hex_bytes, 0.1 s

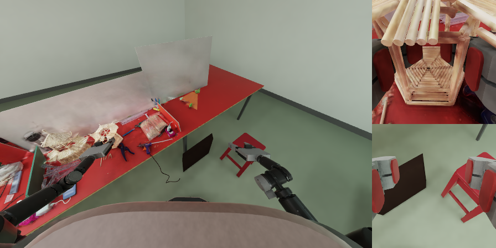R 414 748 452, 1 67 75, 100 2 -3, 106. L -662 734 514, -25 43 87, 96 0 28, 23. Base. Camera 808, -1 74 67, 100 1 0

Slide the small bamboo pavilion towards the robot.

8008008008008008000007FA7FE7FF800800800D1B800800800
